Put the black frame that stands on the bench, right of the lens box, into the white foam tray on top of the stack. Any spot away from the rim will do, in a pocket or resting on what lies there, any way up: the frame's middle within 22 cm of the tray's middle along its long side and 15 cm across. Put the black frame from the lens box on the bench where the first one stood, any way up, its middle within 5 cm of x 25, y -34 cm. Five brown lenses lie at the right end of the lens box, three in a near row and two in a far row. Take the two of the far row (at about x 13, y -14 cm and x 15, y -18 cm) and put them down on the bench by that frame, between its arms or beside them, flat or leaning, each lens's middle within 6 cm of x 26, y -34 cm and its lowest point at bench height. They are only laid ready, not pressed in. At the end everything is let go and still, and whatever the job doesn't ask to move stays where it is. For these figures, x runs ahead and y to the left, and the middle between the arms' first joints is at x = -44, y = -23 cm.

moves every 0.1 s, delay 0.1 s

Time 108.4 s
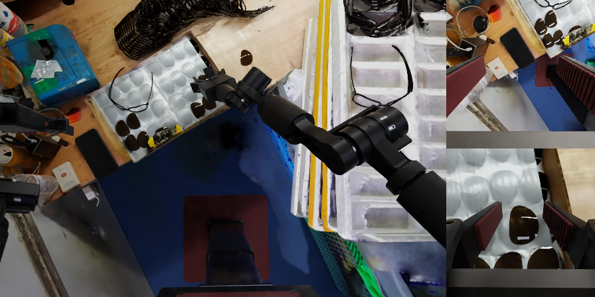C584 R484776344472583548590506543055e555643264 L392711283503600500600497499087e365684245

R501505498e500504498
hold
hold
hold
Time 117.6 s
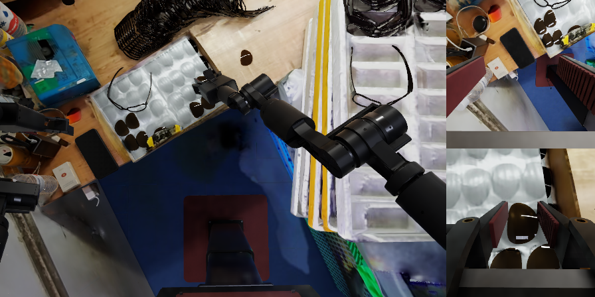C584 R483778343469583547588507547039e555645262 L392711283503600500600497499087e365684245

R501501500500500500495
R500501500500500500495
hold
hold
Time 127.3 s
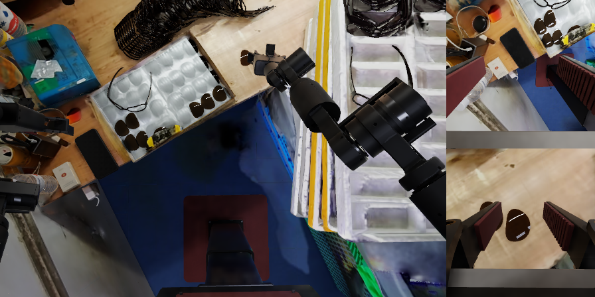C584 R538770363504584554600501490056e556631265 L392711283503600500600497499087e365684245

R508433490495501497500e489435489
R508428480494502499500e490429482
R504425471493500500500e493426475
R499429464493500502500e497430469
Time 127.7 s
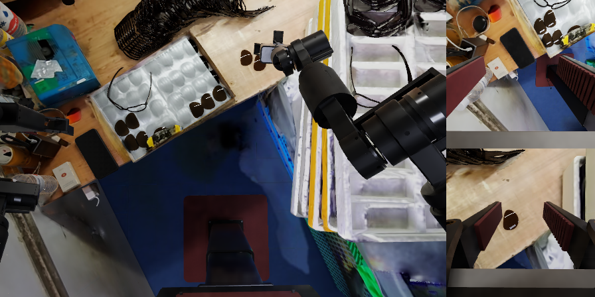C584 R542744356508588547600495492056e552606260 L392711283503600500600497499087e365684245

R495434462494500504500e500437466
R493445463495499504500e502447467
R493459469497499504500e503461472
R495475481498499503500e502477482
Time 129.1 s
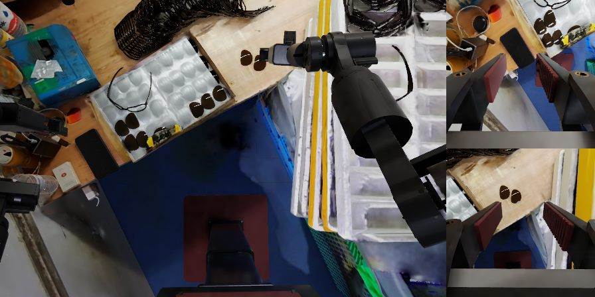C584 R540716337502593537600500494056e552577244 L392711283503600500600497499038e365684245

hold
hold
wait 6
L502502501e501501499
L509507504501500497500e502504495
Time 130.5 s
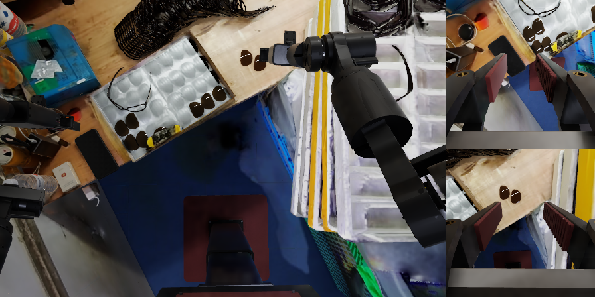C584 R540716337502593537600500494056e552577244 L401716289512599505599488498038e368688240

L532532523507500490500e511521471
L529534525509499490500e512521466
L525535528511498492500e513521463
L520535528512498494500e515519461
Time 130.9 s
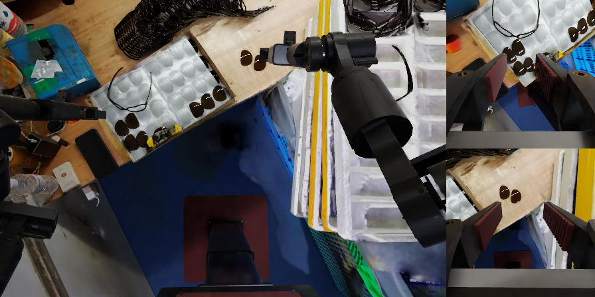C584 R540716337502593537600500494056e552577244 L413729300525595518597476495038e372696228

L513535526512498496500e515517458
L505535524513498498500e516515457
L499534522513499500500e517513455
L493532517513499502500e517509456
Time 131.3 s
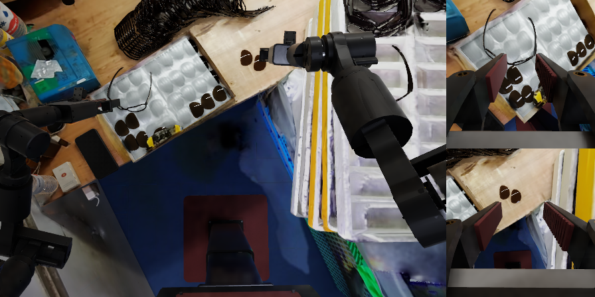C584 R540716337502593537600500494056e552577244 L417743313528588538596473491038e379703211

L489528513513499505500e516506455
L486525508512499506500e516504458
L485522505511500506500e515501461
L486518502510500507500e514500465
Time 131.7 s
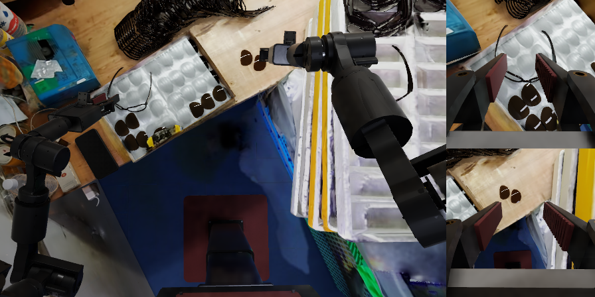C584 R540716337502593537600500494056e552577244 L412754319522581555598483487038e386706194

L487514499508500507500e512498471
L490511497506501506500e511498477
L492508497504501504500e508498483
L496505498502500502500e504499490
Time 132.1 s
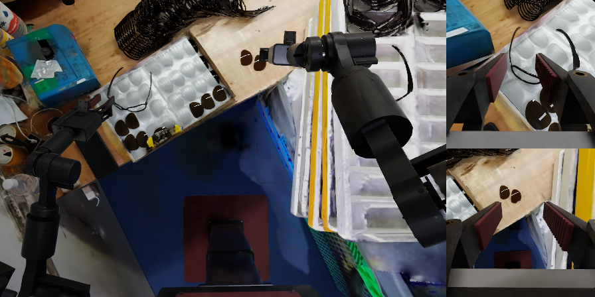C584 R540716337502593537600500494056e552577244 L406759319515576563599494484038e390706183

L498502499e502499496
hold
hold
hold
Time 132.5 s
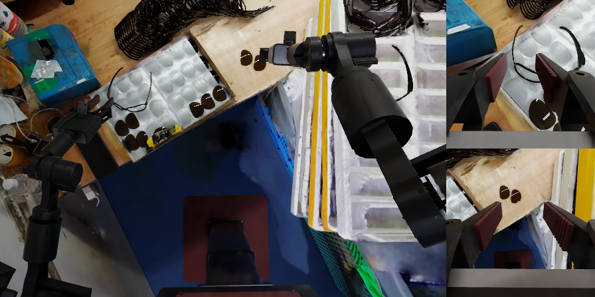C584 R540716337502593537600500494056e552577244 L406760318513576564599496484038e392706181

hold
L499507508e505502505
L499524524501499500500e514506519
L502536534500498500500e521507528
L505530527e518505525
L505512513e508502512
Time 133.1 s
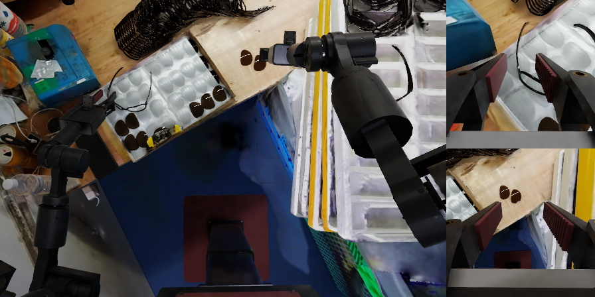C584 R540716337502593537600500494056e552577244 L405770327512576564599497486038e396707187

L502501504
hold
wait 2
L500500500500500500494
L500500500500500500494
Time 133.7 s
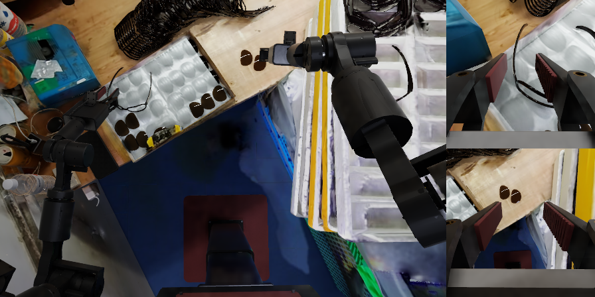C584 R540716337502593537600500494056e552577244 L406772330512576564599496486038e398708190

L500500500500500500488
L500500500500500500488
L500500500500500500488
L500500500500500500488
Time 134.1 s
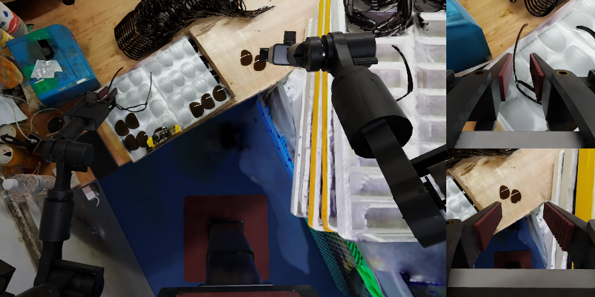C584 R540716337502593537600500494056e552577244 L406772330512576564599496486020e398708190

L500500500500500500490
L500500500500500500492
L500500500500500500495
L500500500500500500495
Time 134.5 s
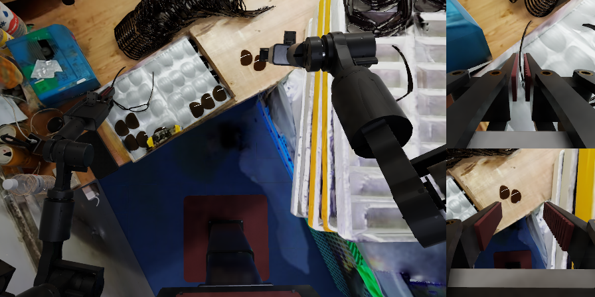C584 R540716337502593537600500494056e552577244 L406772330512576564599496486006e398708190

L500500500500500500495
L500500500500500500495
L500500500500500500504
L501495499
L502490498
L502487499e482498499
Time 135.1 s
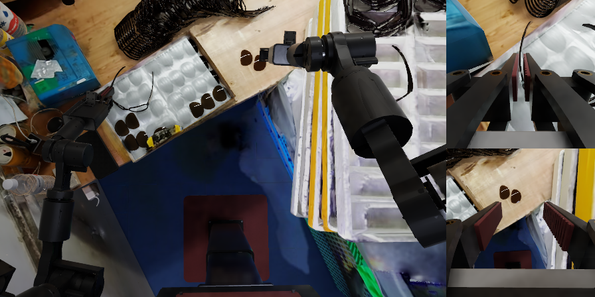C584 R540716337502593537600500494056e552577244 L406771330512576564599496486006e398708190

L503487499e475497499
L501487498
L502487498
L502487498e480497501
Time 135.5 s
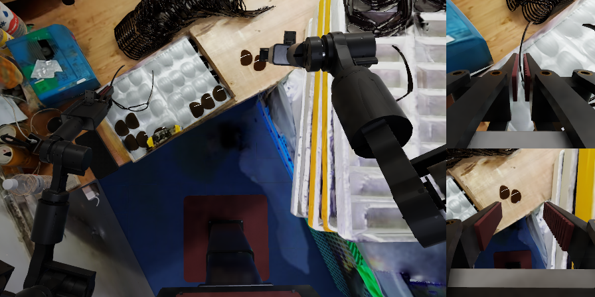C584 R540716337502593537600500494056e552577244 L407765329512576564599496486006e392707190

L502487498e474495502
L500493499
L499498500
hold
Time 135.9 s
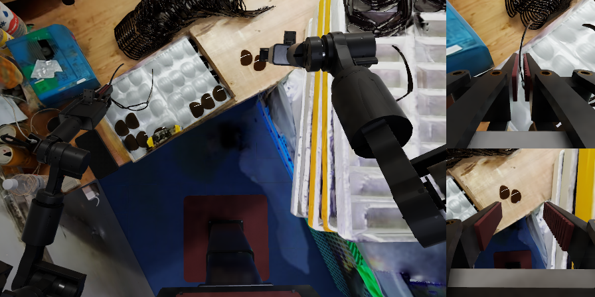C584 R540716337502593537600500494056e552577244 L408761328512575565599496486006e386706191

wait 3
L512500504500501498500e502501505
L544501513500503495500e506502519
L583500522499507493500e511502538
L614495527499511492500e517500555
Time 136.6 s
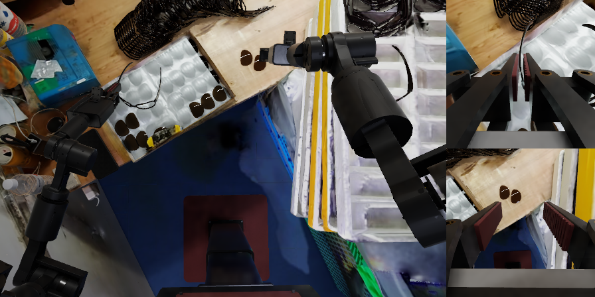C584 R540716337502593537600500494056e552577244 L419762331517576563598491484006e388706197

L630491527498512492500e523495567
L631487525498513495500e528488575
L620483524500512499500e532479577
L598481525502508503500e533471573
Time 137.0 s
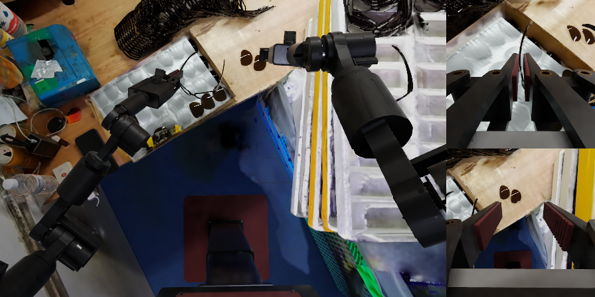C584 R540716337502593537600500494056e552577244 L472760342535575556593480469006e397703223

L574477532504505505500e533465567
L551477535505502507500e531462557
L530475539506498507500e527463546
L517475535506498506500e520470533
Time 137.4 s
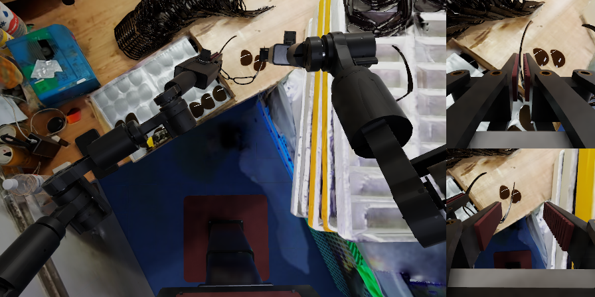C584 R540716337502593537600500494056e552577244 L499752355532575558593487465005e409690248

L508482523504499503500e511481519
L503492510e503493507
L501498502
hold
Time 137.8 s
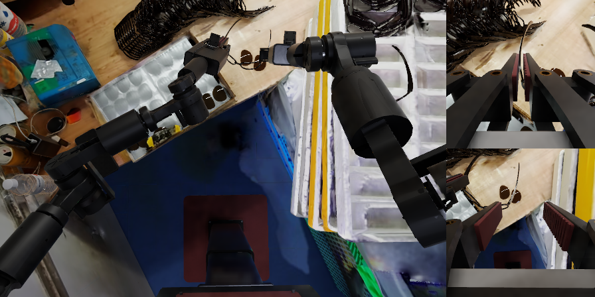C584 R540716337502593537600500494056e552577244 L503746363528573562594492466005e414682257

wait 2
L501503500e501500500
L505512501e507499499
L511522501499499500500e516498498
L514531501e524496497
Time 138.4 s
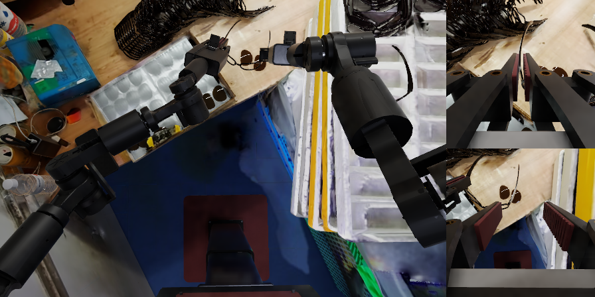C584 R540716337502593537600500494056e552577244 L503750363527574561594492467005e416682256

L515536500499499501500e528495496
L514537499e531493495
L511536499499499502500e532493493
L508532499e533492492
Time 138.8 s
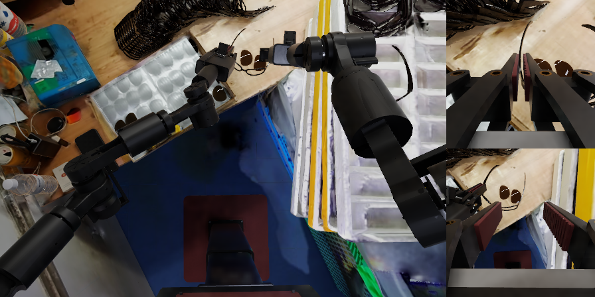C584 R540716337502593537600500494056e552577244 L508765364526575561595492469005e426681254

L504527500500499502500e529492492
L502520500e524493493
L501512500502500501500e517495494
L502507499e510497496
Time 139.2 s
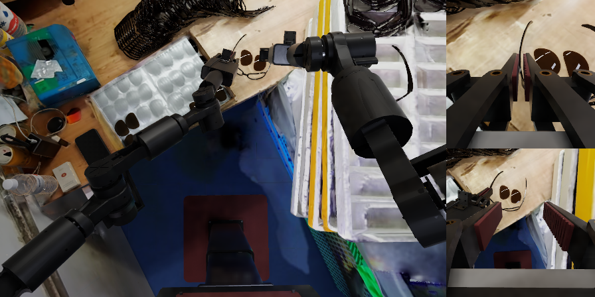C584 R540716337502593537600500494056e552577244 L510775364524575561595494471005e437678252

L500503499e505498498
hold
hold
hold
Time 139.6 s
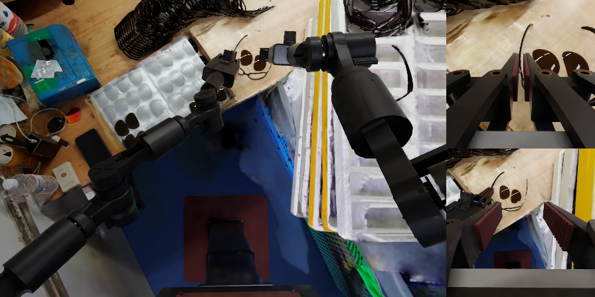C584 R540716337502593537600500494056e552577244 L511776364524574562595495470005e439677251

hold
L500500500500500501531
L500500500500500501531
L501500500500500500524
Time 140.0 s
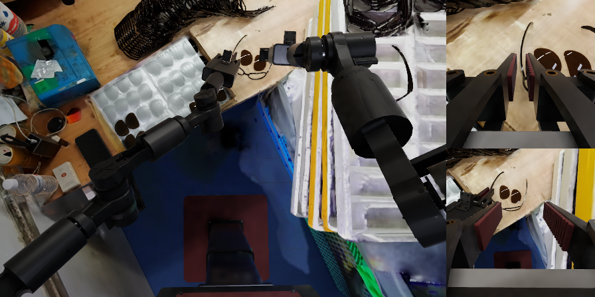C584 R540716337502593537600500494056e552577244 L510776364523575562595496470021e439677251

L500500500500500500506
hold
hold
hold
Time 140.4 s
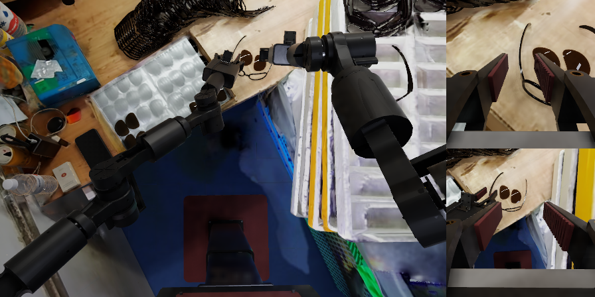C584 R540716337502593537600500494056e552577244 L511776363523575562595496470035e439677251

hold
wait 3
L501499500e498500501
L501494499499501499500e491502504
L500486499e481506507
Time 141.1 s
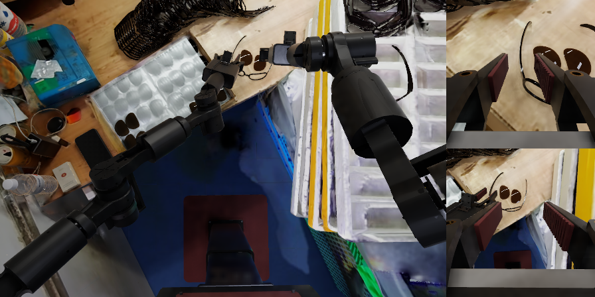C584 R540716337502593537600500494056e552577244 L511776363523575562595495470035e438677251

L499478499499500498500e476507508
L495473500e472507508
L492468501500501498500e471506508
L490468501e471506506
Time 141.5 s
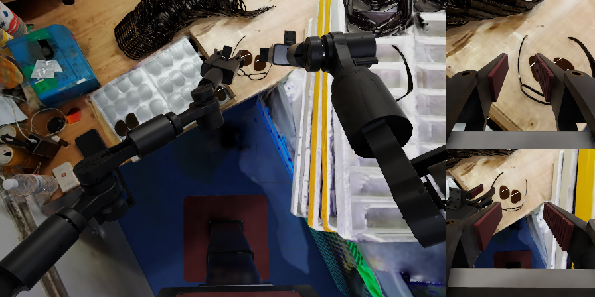C584 R540716337502593537600500494056e552577244 L511765363526575561595494468035e429680254

L491471500e478504505
L493482500e486502503
L498494500e493501501
hold
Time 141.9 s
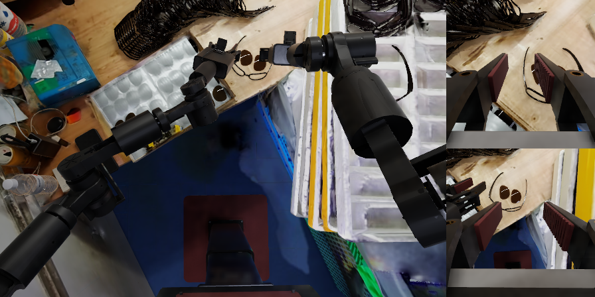C584 R540716337502593537600500494056e552577244 L507756364527575561594493468035e421681256

hold
hold
hold
hold
hold
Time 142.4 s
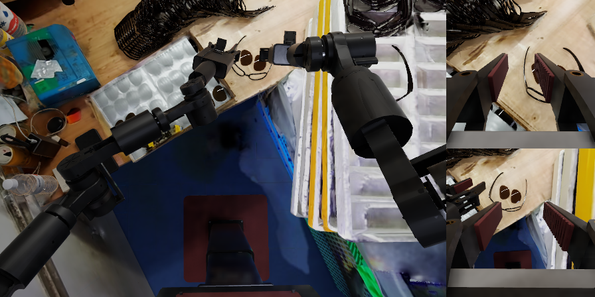C584 R540716337502593537600500494056e552577244 L507756363527575561594492468035e421681256

hold
hold
hold
hold
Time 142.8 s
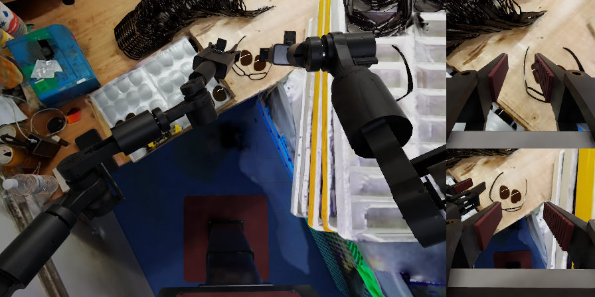C584 R540716337502593537600500494056e552577244 L507756363527575561594492468035e421681256

hold
hold
hold
hold
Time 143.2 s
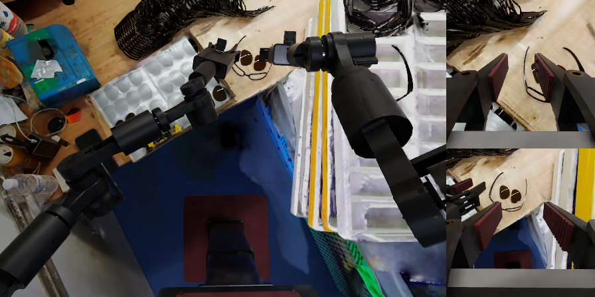C584 R540716337502593537600500494056e552577244 L507756363527575561594492468035e421681256

hold
hold
hold
hold
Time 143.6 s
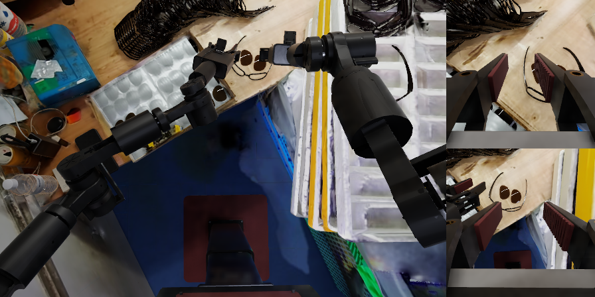C584 R540716337502593537600500494056e552577244 L507756363527575561594492468035e421681256

done
